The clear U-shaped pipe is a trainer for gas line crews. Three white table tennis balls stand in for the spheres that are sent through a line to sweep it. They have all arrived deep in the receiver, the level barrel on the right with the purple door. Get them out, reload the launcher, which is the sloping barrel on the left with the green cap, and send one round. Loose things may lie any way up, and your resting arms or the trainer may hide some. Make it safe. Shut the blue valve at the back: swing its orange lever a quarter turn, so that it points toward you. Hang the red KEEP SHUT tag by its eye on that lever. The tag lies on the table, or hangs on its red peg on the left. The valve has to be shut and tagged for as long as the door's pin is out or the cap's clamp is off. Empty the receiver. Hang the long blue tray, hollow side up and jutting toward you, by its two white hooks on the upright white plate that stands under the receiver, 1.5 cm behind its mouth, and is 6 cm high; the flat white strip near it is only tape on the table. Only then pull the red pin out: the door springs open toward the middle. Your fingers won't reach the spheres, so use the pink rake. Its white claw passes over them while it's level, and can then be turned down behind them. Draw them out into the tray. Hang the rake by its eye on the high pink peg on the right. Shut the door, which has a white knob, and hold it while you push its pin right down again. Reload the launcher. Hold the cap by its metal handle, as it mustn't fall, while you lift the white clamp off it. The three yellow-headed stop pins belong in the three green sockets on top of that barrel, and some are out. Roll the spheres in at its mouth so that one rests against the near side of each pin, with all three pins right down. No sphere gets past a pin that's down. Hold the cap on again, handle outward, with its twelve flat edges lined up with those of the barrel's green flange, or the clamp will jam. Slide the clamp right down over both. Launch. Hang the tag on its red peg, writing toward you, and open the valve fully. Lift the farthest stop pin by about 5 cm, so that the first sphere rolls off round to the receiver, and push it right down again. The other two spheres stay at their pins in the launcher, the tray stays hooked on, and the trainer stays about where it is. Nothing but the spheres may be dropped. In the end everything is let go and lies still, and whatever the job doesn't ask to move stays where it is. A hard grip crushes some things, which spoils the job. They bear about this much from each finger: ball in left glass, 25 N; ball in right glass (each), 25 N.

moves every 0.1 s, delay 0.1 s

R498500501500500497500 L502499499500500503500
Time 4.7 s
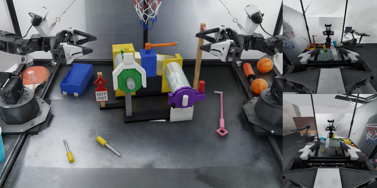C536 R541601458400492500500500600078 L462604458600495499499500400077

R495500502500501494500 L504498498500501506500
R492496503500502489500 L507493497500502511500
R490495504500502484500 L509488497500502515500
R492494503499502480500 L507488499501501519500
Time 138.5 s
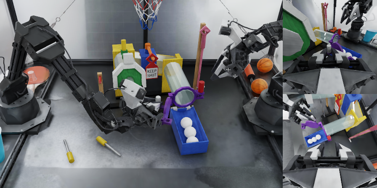C536 R555634460438577516525500597040 L513650446565516574574502433017

R493511497 L502499498500501499484
R493511496500497499500 L502499498
R494512496500496499500 L502499498
R496509497 L502499498
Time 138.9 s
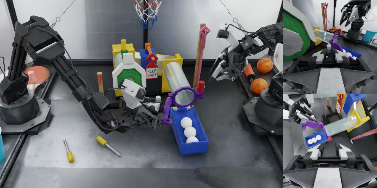C536 R553637459437576514522501598040 L513650446565516574574502433017

R497507498 L502499498
R498505498 L502500498
R498504498 L502500498
R499504498
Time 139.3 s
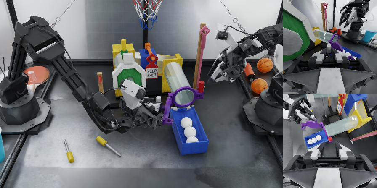C536 R553638459436576513522501598040 L513650446566516573574502433017

R499504498
R499504498
R499504498
R499504498
R499504498
R499504498
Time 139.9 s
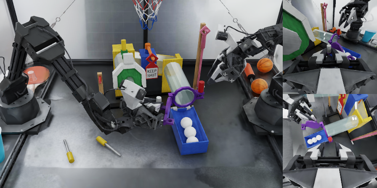C536 R553638459437576513521501598040 L514650446566516573574501433017

R499503498
R499502499
R499502499
R499502499
R499502498
R499502498
R499502498
R499502499
R499502499
R499502499
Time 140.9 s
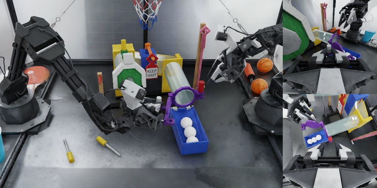C536 R553638459437576513521501598040 L514650445566516573574501433017

R499501499
R495507500
R491512501 L500499500
R490513501
R491511501
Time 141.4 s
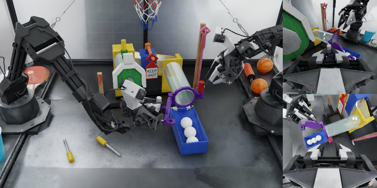C536 R551640459437577513521501598040 L514650445566516573574501433017

R492510501
R493509501
R494508501
R494507501
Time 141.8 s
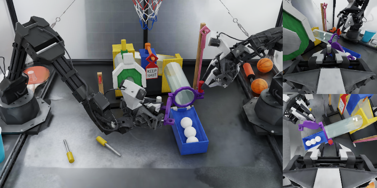C536 R548643460437577513520500598040 L514650445566516573574501433017

R495507501
R497505501
R499503500
R500501500500501500479
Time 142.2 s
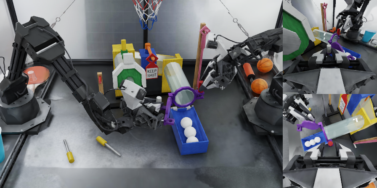C536 R547645460437577513520500598040 L514650445566516573574501433017

R500500500500501500479
R501500499500500500469
R500500498499500500479
R500501498499500500482
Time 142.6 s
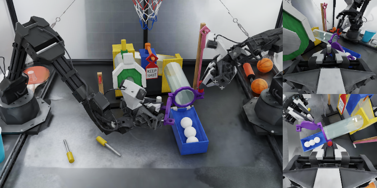C536 R547645461437577514521500598019 L514650445566516573574501433017

R500501498499500500482
R500501498500500500482
hold
R500501498
R500501498
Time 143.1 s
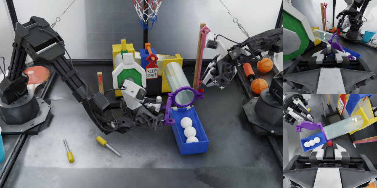C536 R547645461437576514522500598019 L514650445566516573574502433017

R500501498
R500501498
R500501498
R500501498
R500501498
R500501498
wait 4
R500489499499499501490
R499478498
R498474498
R498474498
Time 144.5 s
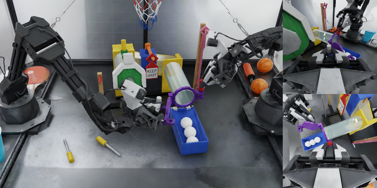C536 R547643461438577513521500598019 L514650445566516573574502433017

R498485499
R499493499500500501490
R499498499
R499498499
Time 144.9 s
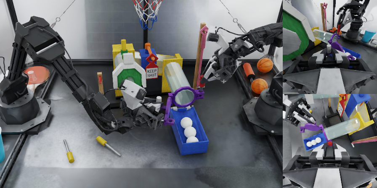C536 R547639460438577513521500598019 L514650445566516573574502433017

R499498500
R499498500
R499498500
R499498500
R499498500
R499498500
R499498500
R499498500
R499498500
R499498500
R499498500
R499498500
R499498500 L508500491499500501490
R499498500 L516499483497500502490
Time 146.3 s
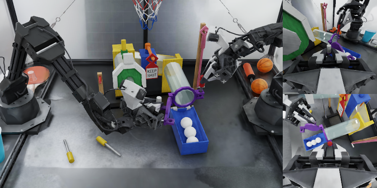C536 R547639460437577513521500598019 L514650445566516573574502433017

R499498500 L525499484496500503490
R499498500 L529499489495500503490
R499498500 L532499495495500503490
R499498500 L532499501495499502490
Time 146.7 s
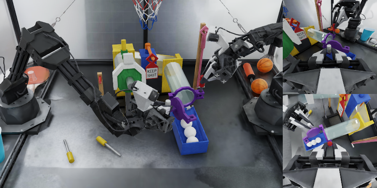C536 R547639460437577513521500598019 L522651441565522573574503433017

R499498500 L523499502496500501490
R499498500 L518499506496500501490
R499498500 L517499507496500501490
R499498500 L516499508496500501490
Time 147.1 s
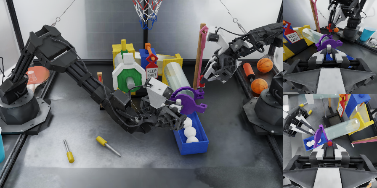C536 R547639460437577513521500598019 L530651442564526572574503433017

R499498500 L513499507497500500490
R499498500 L510499507497500500490
L508499506
L507499506
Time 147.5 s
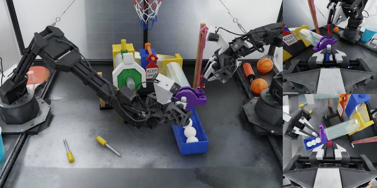C536 R547639460437577513521500598019 L534651445564529572574503433017

L506498506497500500490
L506499506
L504499504
L502501501
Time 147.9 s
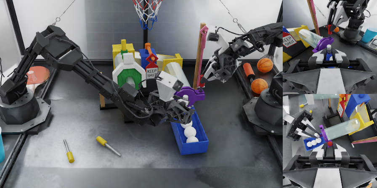C536 R547639460437577513521500598019 L536651447563530571574503433017

L502500502
L502500502
L502500502
L502500502
L502500502
L502500502
L502500502
L502500502
L502500502
L502500502
L502500502
L502500502
L502500502
R500505501 L501500501499500500490
R500510502 L500500500500500500490
R500514501
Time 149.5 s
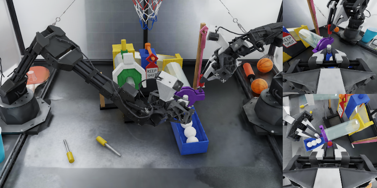C536 R546639460436576513521500598019 L536651447563530571574503433017

R502517500
R503518500
R503517499
R503516499
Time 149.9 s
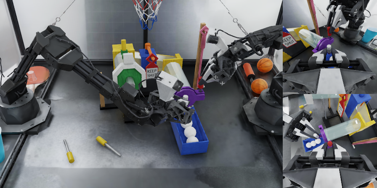C536 R546642461436575513521501598019 L536651447563530571574503433017

R503515499
R503514500
R503511499
R503509498
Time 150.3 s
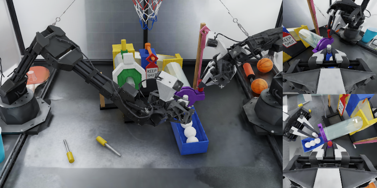C536 R546644461436576513521501598019 L536651447563530571574503433017

R503507498
R503507498
R503507498
R503507498
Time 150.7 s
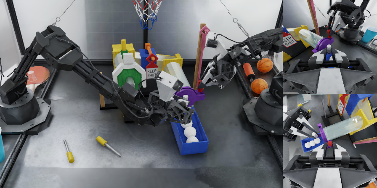C536 R546645461436576514522501598019 L536651447563530571574503433017

R503506498
R503507498
R503507498
R503507498
R503506498
R503506498
R503506498
R503507498
R503506498
R503505498
R503505498
R503505498500499498520 L500500500500500500525
R503505498500499498520 L500500500500500500525
R503505498500500498516 L500500500500500500519
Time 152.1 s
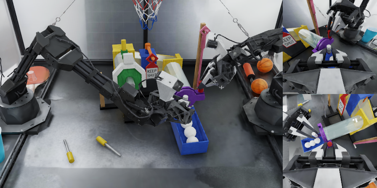C536 R546645461436576513521501598035 L536651447564530571574503433037

R503505499
R503505499
R502504500
R502505500
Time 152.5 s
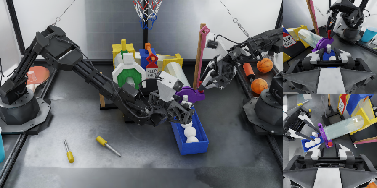C536 R546645460436576513522501598038 L536651447564530571574503432039

R502504500 L493496494
R503504500 L488491488
R503504500 L485479481499502501500
R503504500 L485466474498504501500
R503504500 L488466477497504499500
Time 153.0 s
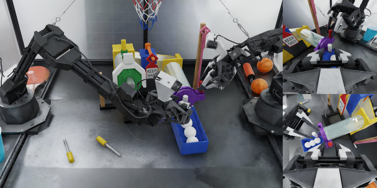C536 R546645460436576513522501598038 L533649445563531571574505433039

R506499499 L495464487496505500500
R510493498 L501461497496506502500
R513488497 L506455502495507502500
R508476492505498499500 L504444508492509502500
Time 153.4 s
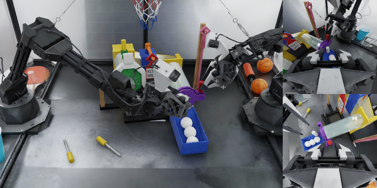C536 R549644460437577514522501597038 L533637441567536565568507427039

R503466489510497499500 L501434512490511502500
R494470487514496499500 L493436512489511501500
R486478489516496499500 L486445510490511501500
R482485491516497498500 L481455508491510502500
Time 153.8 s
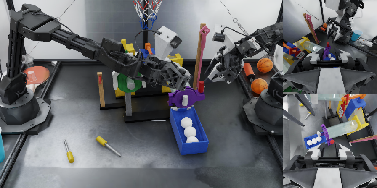C536 R549635457437575520519490598038 L532620445572544554559503419039

R481488491516497498500 L474464507491510503500
R481489492516497499500 L469470507491510503500
R481490491516498499500 L467473507492511503500
R482491491516498499500 L464479507492510504500
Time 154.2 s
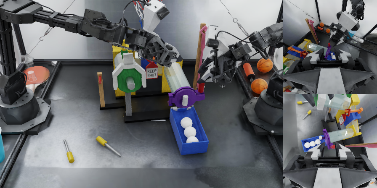C536 R541631452438571533515469594038 L522607448576553539546499411039

R482492490515498499500 L462483506492510504500
R481492490515497499500 L460487505492510504500
R481492490515498500505 L459492504492510503500
R481493490516498500505 L458497503492510504500
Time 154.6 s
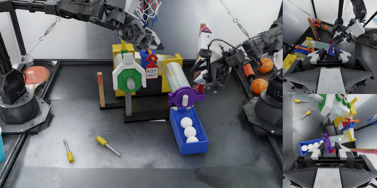C536 R535629449438566544511452587039 L508601451577559525535494407039

R482493490516498500500 L459500502492509504500
R481494489515498500500 L460505501492509504500
R481495489515497500500 L460509499491510505500
R481495489515497500500 L460511499491510505500
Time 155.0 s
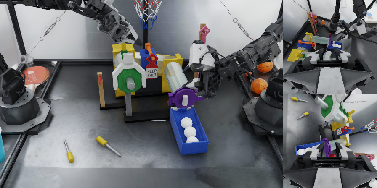C536 R529628445438559552508439579042 L495600453576564513526490404039

R477495487518497499500 L462517497491510505500
R473495484521497499500 L464522495491511506500
R470495482523496499500 L479518495493507504500
R469495481523496500500 L492512496495502502500
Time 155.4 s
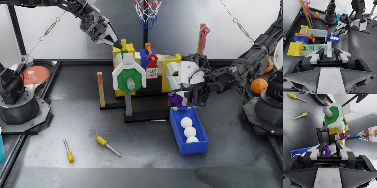C536 R520629439437548561503423564042 L481604453573568499514483402039

R468493481523496500500 L499509495497501502500
R467492481522496500500 L501507496
R468489483520497500500 L502506496
R472487487517497501500 L503506497
